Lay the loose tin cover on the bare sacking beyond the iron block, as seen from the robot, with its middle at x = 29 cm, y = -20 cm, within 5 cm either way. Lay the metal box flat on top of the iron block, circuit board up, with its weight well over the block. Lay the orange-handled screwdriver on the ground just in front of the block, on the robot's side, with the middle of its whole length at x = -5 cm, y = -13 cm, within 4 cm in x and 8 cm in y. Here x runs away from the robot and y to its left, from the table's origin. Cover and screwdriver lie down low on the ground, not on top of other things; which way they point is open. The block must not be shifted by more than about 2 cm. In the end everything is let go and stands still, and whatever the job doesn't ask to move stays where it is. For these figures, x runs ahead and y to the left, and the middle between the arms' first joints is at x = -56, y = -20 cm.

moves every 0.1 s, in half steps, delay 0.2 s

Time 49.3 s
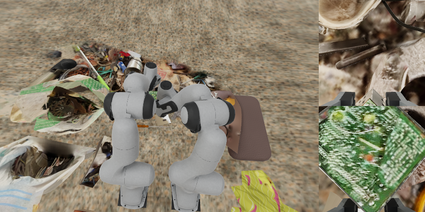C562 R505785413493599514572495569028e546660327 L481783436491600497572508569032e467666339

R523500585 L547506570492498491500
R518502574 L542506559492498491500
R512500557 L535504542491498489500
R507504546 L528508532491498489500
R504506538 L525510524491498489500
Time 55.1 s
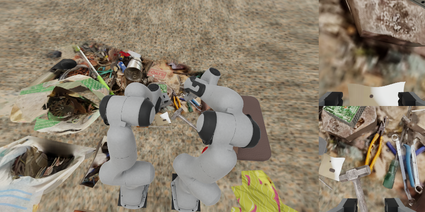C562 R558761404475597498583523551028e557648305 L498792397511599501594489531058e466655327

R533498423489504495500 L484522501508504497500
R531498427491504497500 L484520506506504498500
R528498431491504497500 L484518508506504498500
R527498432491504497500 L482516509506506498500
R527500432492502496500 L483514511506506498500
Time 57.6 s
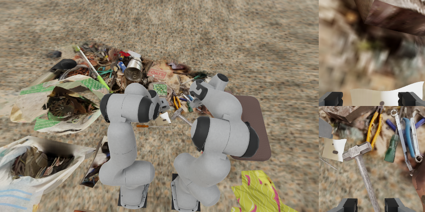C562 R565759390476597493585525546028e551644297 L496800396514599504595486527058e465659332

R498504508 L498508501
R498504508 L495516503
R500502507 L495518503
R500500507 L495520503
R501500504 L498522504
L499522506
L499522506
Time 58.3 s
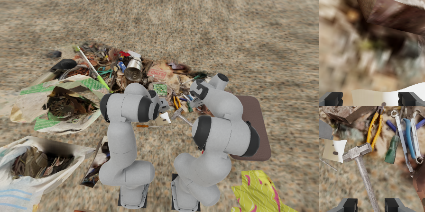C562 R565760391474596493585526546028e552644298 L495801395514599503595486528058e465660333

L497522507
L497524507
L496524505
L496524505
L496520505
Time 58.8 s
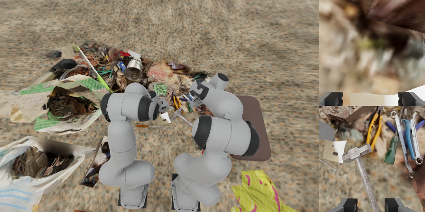C562 R565760391474596493585526546028e552644298 L496803395514599503595486528058e465661334

L496516505
L497512507
L497510507
L497508507
L497508507
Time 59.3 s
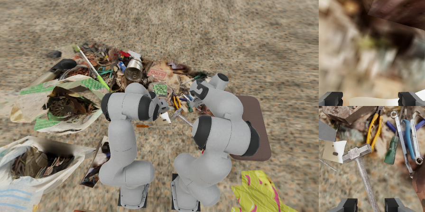C562 R565760391474596493585526546028e552644298 L495805395514599503595486528058e465662335

L497508507
L497508507
L497508507
L497508507
L497508507
L497508507
L497508507
L497512507502500503460
L497514507502500503460
L499512503499502503460
L502512496499500503470
L506514491497500502475
L507512488497500502477
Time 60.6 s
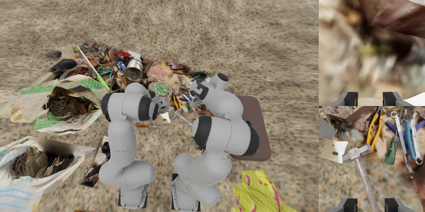C562 R565760391474596493585526546028e552644298 L494804397514599505595486528024e465662335

L509502489497500502477
L511492491497500502477
L513482491
L515474490
L518470488494500502480
L517466486494500502482
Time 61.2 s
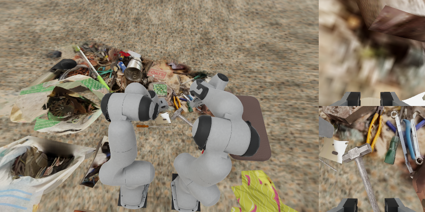C562 R565760391474596493585526547028e552644298 L494802398513599506595485527019e465661334

L517454486494498502483
L516442484494498502485
L511418483496498501487
L507398481496498501488
L498378479497498502491
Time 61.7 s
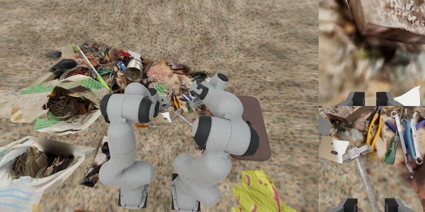C562 R565760391475596493585526547028e552644298 L496796399513599504595486527010e465657329

L490364478497498502493
L485356474499498503495
L485354469
L485392467
L487434466
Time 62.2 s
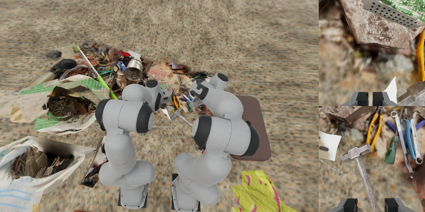C562 R565760391475596493585526547028e552644298 L498775400514599504595486528005e465649316

L490470466
L492492469
L492498474
L493494478
L493492483
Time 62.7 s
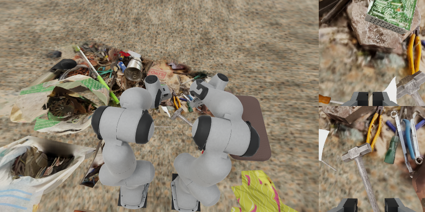C562 R565760391475597493585526547028e552644298 L497767398513599504595486528005e466645307

L496488486
L496488491
L498490494
L499496498
hold
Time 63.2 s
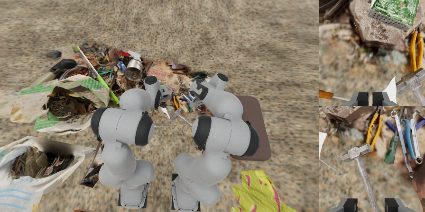C562 R565760391475597493585526547028e552644298 L496766396513599504595487528005e466644306

L501504502
L501504502
L502504503
L502504503
L502504503
L502504503
L502504503
L502504503
L511494531502502499496
L519484557506504498496
L527474583508504497496
L524482573506504498496
L526486579506506498496
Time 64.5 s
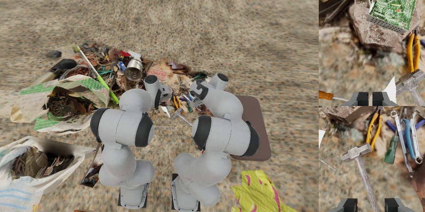C562 R565760391475597493585526546028e552644298 L497763400514599507595485527005e466644306

L526490586507506500496
L528488597510508501496
L522494577507506503496
L521498582507506503496
L518500589509506503496
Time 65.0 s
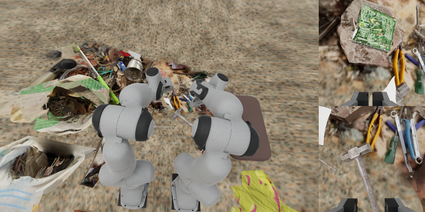C562 R565760391475597493585526546028e552644298 L502758413517598512595481525005e465646312

L517498602511506502496
L515502613512506504496
L514508618514508503496
L510514620514508503496
L509516593509506503496
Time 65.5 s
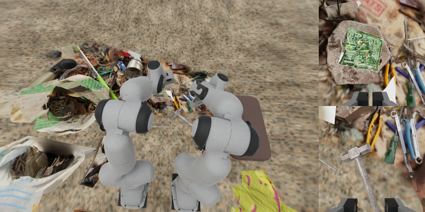C562 R565760391475597493585526546028e552644298 L504756428519597518595478521005e465651320

L507518594512506504496
L508518598514506503496
L508514610517506503496
L507514589513506506496
L505516595513506506496
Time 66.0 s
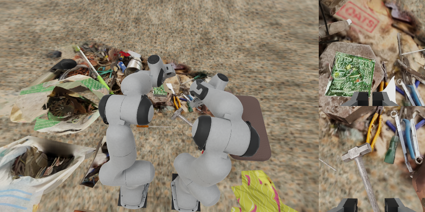C562 R565760391475597493585526546028e552644298 L506756443521595523595474517004e465658330

L506516599515506504496
L507516611517508503496
L506516592513506506496
L508518595513506506496
L509518600515506504496
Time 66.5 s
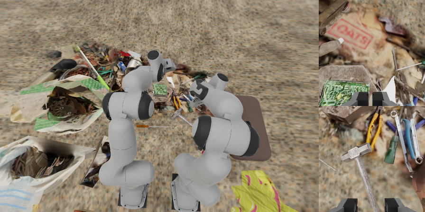C562 R565760391475597493585526546028e552644298 L506757458524593529595472513004e465666339

L508516610516506506496
L507516589513506506496
L508526591513506506496
L509536593513506506496
L508536588512506507496
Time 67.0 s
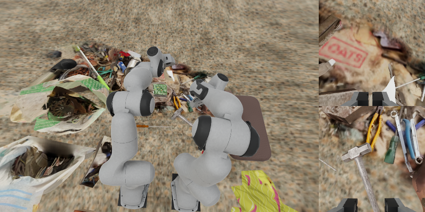C562 R565760391475597493585526546028e552644298 L507758472526590535595469508004e466677347

L509554585512504507496
L509570583512504507496
L509568571510504508496
L508578562511504509496
L507586558511504509496
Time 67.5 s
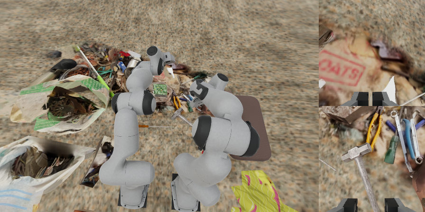C562 R565760391475597493585526546028e552644298 L508767484528588539594467505004e467691354

L505574547509504511496
L502572542509502511496
L497572538508502512496
L489568531509502513496
L485564524508500516496
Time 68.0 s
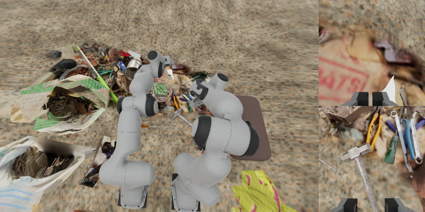C562 R565760391475597493585526546028e552644298 L508780490528587540595468503004e469706359

L482558519507500517496
L483554514506500520496
L483554511506500520496
L481556508504500521496
L481556508504500521496
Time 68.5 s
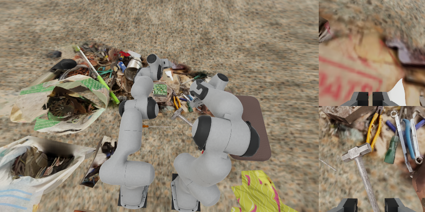C562 R565760391475597493585526546028e552644298 L504789493524588542596472504005e470716360

L478554507504498521496
L487536509505498518500
L497520509504498514500
L504508509505498511527
L506504508505498511527
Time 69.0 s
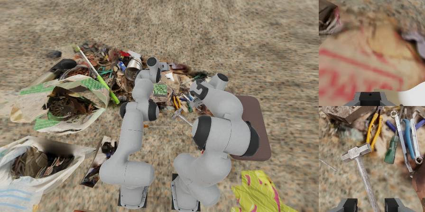C562 R565760391475597493585526546028e552644298 L500797493519589542597478503000e471722360

L503506505504498509521
L503506505504498509500
L503506505503498508500
L502504503503498505500
L501504502
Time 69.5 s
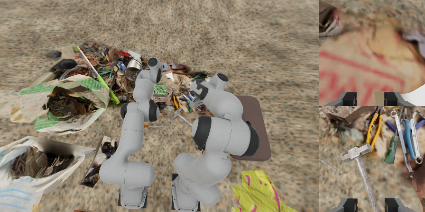C562 R565760391475597493585526546028e552644298 L500797493516589543598481503028e471723360

L499468491
L496430483
L497400459491494501500
L495380431482492502500
L492372395469486504500
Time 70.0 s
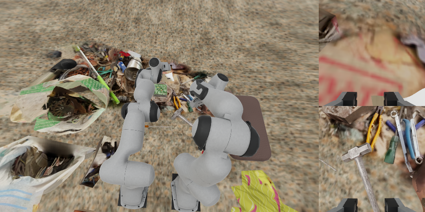C562 R565760391475597493585526546028e552644298 L501793495515588546598481504028e472718359

L490374365458482506500
L487410379464486507500
L486446403474492505500
L488482431485496503500
L493504450490500499500
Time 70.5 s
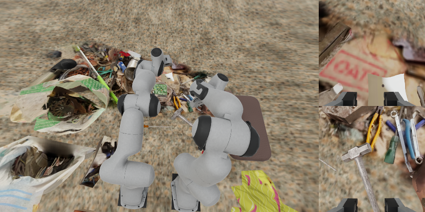C562 R565760391475597493585526546028e552644298 L501772484509594534598485515028e472696356

L495510460493500500500
L498504468494500499500
L500498471
L498502472
L499512474494500499500
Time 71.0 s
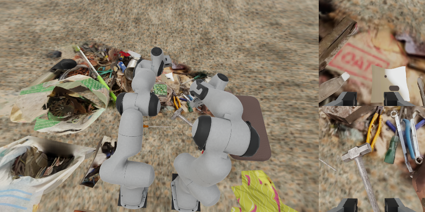C562 R565760391475597493585526546028e552644298 L500771480508594532598486516028e472690353

L498520479494500499500
L499522488
L501516497
L502508503
L502502506
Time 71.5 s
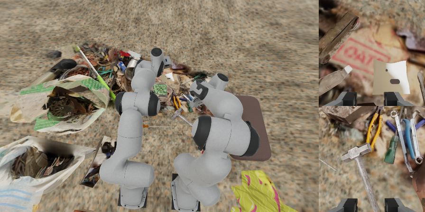C562 R565760391475597493585526546028e552644298 L500773476508595530598487517028e472686352

L503500508
L502500506
L502500506
L502500506
L502500506
L502500506
L502502506
L501504504
L502506503
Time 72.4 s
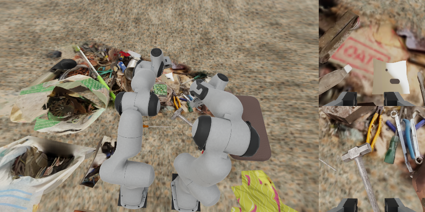C562 R565760391475597493585526546028e552644298 L500772477508595530598486517028e472687352

L501506502
L501504502
hold
hold
hold
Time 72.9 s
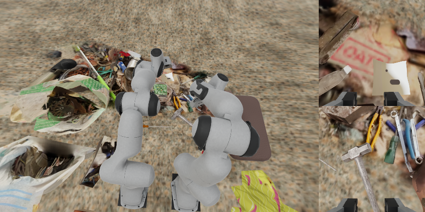C562 R565760391475597493585526546028e552644298 L500773477508595530598486517028e472687352

hold
hold
hold
L493500468496490498519
L486500440493480497519
L480498412493470497511
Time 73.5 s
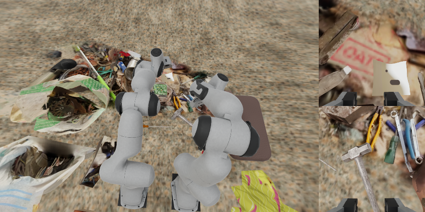C562 R565760391475597493585526546028e552644298 L500773477509595530598486517036e472686352

L473490391492464498500
L469482377493460500500
L467478371493460500500
L465478367493458500500
L465480365493458497500
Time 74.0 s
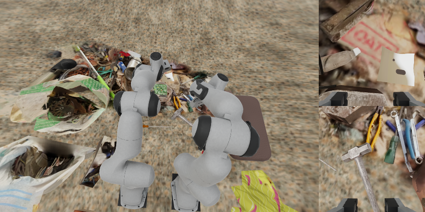C562 R565760391475597493585526546028e552644298 L497775465506596526593485534048e472678347

L465484367493458497500
L466484369493460497500
L466484369494460499500
L469484370494460499500
L469484370496458498500
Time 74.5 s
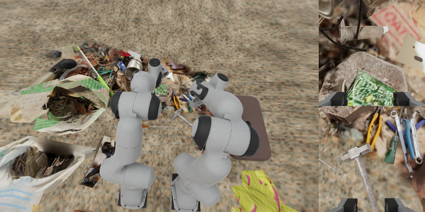C562 R565760391475597493585526546028e552644298 L493775446502598520582487555048e473665337

L471486370495458496500
L471486373495458496500
L469490374495458496500
L469494374495458496500
L470496376496460498500
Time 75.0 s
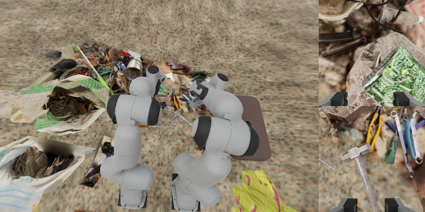C562 R565760391475597493585526546028e552644298 L488775428499599515567490573048e473657328

L469500377496460498500
L470504378497460495500
L470506383497460495500
L470512383497460495500
L470514383498460497500
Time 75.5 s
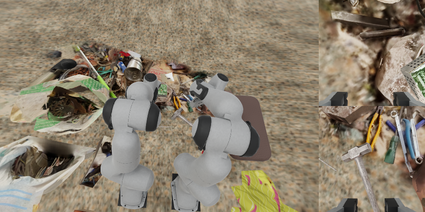C562 R565760391475597493585526546028e552644298 L483778410498600509549493587048e471651320

L472516386498460497500
L472520386497460495500
L472522389497460495500
L471522392497460495500
L472524393497462495500
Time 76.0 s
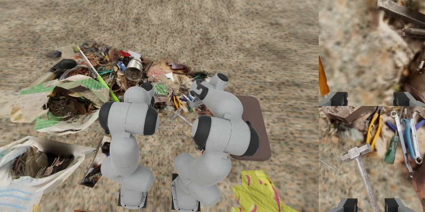C562 R565760391475597493585526546028e552644298 L477784394498600503528497596048e470648315

L477524400498464497500
L479520411498468497500
L485514426501474497500
L490514442502480499500
L493514454503486498500
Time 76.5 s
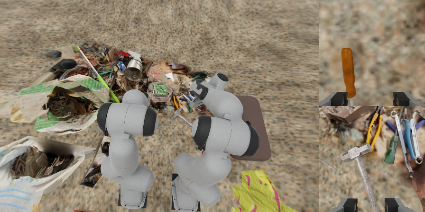C562 R565760391475597493585526546028e552644298 L473791380499600499509501600048e469648314

L497514463503490498500
L498516468503492501500
L498518472
L495522474
L496526476
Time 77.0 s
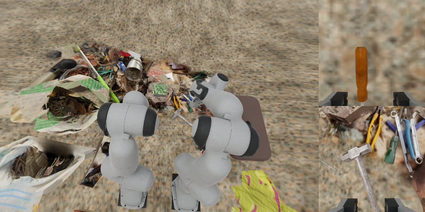C562 R565760391475597493585526546028e552644298 L472793376500600499505501600048e469648314

L496528476
L496522476
L494516480
L495510482
L494506484
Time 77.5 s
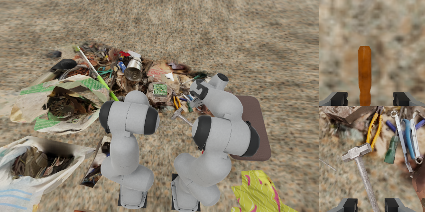C562 R565760391475597493585526546028e552644298 L472796374499600499503501600048e470649316

L496504483
L496504483
L497504485
L498502489
L498500494
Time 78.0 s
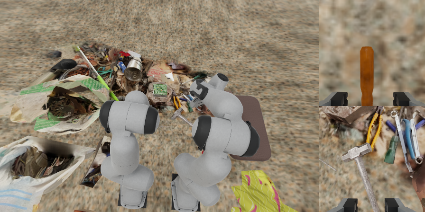C562 R565760391475597493585526546028e552644298 L472797373499600499503501600048e470649317

hold
hold
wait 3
L501510502
L501522502501500497500
L500534500
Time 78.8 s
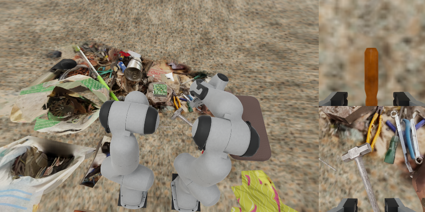C562 R565760391475597493585526546028e552644298 L471797372499600500503500600048e470650318

L496546498
L496552498
L497554499
L501542504
L499530510
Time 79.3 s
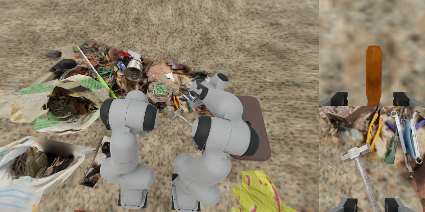C562 R565760391475597493585526546028e552644298 L471802371500600501502499600048e469652321

L499520513499502498495
L499512513502502499495
L499510513500502500491
L499510510500502500491
L500510507500502500491
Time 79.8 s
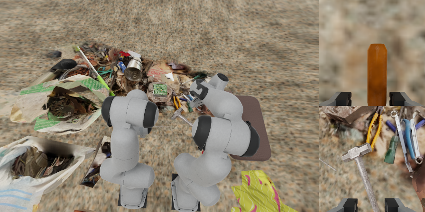C562 R565760391475597493585526546028e552644298 L471805371501600501502499600038e469654325

L501508504498502501491
L499506503500502500491
L501502502500500500491
L501502502500500500495
L501502502500500500495
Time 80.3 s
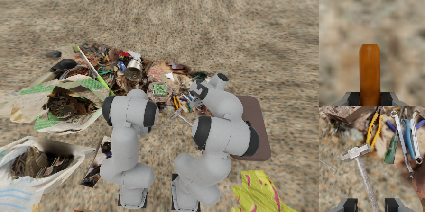C562 R565760391475597493585526546028e552644298 L471806371501600500503500600020e469655326

L501478504500500500495
L500454507500500500506
L499430510
L501406509
L504414499
L508430490
